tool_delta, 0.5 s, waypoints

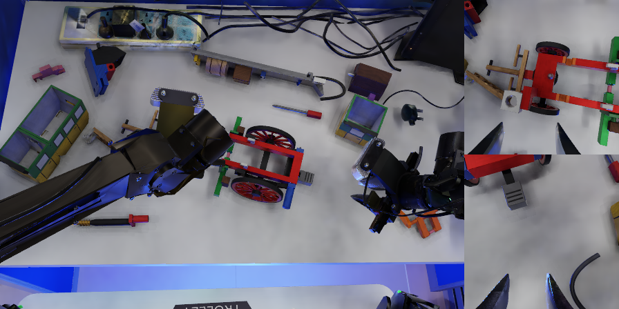R 283 777 255, -49 82 29, 56 4 83, 33. L -65 704 297, -10 84 53, 98 16 -8, 46. Camera 856, 5 92 38, 100 -6 0

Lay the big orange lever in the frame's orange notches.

R404519437470463552501 L575338583503497462501
